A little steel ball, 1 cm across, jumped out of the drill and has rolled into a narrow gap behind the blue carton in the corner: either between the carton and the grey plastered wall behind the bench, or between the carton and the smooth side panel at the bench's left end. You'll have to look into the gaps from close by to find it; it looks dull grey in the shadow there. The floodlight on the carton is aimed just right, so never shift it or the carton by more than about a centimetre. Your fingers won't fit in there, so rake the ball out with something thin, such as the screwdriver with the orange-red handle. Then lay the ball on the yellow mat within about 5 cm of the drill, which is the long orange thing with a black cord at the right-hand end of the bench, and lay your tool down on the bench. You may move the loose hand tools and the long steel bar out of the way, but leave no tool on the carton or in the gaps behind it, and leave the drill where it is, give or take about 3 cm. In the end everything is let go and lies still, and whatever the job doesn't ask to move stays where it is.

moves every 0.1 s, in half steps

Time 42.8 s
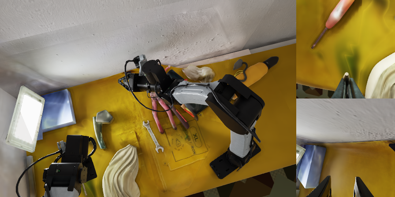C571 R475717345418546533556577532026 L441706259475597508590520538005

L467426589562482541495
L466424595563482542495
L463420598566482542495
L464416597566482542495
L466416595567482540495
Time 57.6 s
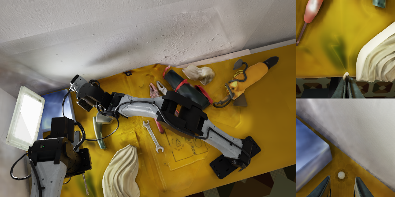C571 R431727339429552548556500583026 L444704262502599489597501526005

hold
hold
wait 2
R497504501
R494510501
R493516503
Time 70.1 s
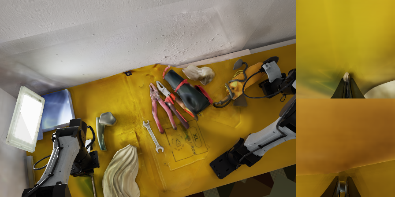C571 R622737347481588543589497545009 L446737257509591459597502525005

R488526482491500506491
R500500500500500500491
hold
R500498500
R499500497
R501500498500500500518 L500498500500500500519
R501498498500500500518 L500498500500500500519
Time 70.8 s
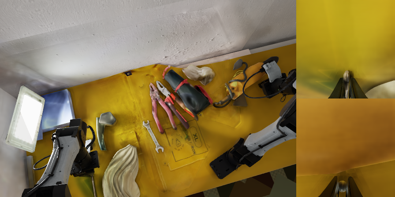C571 R623737347480587544589497545018 L446737257509591459597502525015

R499500497500500500514 L500498500500500500514
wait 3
R498496496 L499496502
R497492498 L499492502
R500476493 L499474502504500501500
R504458491 L499458502508500503500
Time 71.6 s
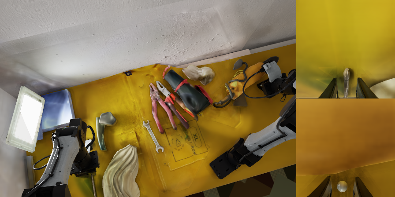C571 R622737346479588543589499545025 L446735257509590458597502525022

R511424483 L501426503517500504500
R524392482 L499400504527500506500
R533372483506500494500 L497386505531500508500
R527372477 L496386502532500509500
R512400474 L497414501523498508500
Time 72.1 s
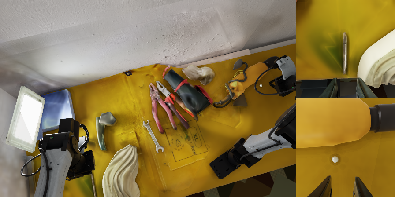C571 R628719343482588544590496544025 L445716258507597476597499526022

R501424477 L497440498516498508500
R492452483499494504500 L496470499508498506500
R493466493 L496488502504500505500
R494470501504496501500 L497494505504500505500
R500470507508498498500 L496494507507500504500
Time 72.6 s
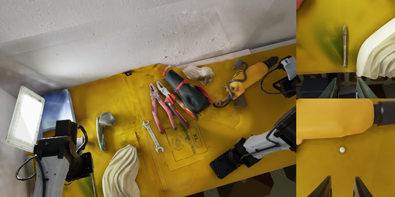C571 R627716339479589540589500545025 L446711257506597478597500526022

R503470509509498497500 L496494509507500504500
R504470512509498497500 L496494509507498504500
R505472511508500496500 L496496509507498504500
R504480508507500497500 L497496508505500503500
R501492503 L497498508
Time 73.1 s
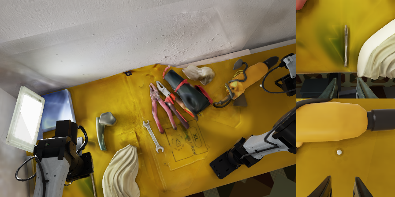C571 R627712340480588544589497546025 L445710257504598479597501526022

L499500509
L500500507
L500500507
L501502503
hold
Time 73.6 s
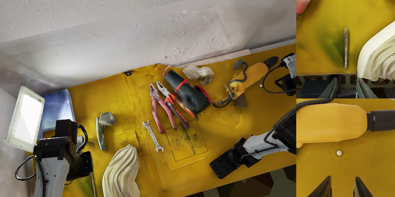C571 R627711340480587544589497546025 L445710258504598481597501526022

hold
hold
hold
hold
hold
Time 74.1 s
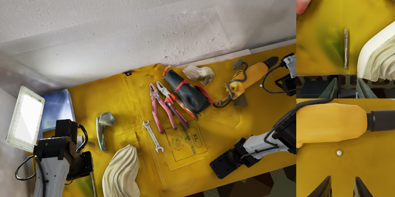C571 R627711340480587544589497546025 L445710258504598481597501526022

hold
hold
hold
hold
hold
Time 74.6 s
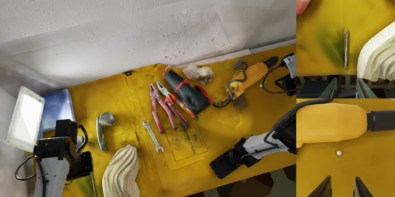C571 R627711340480587544589497546025 L445710258504598481597501526022

hold
hold
hold
hold
hold
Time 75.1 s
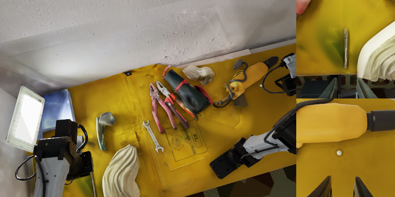C571 R627711340480587544589497546025 L445710258504598481597501526022

done
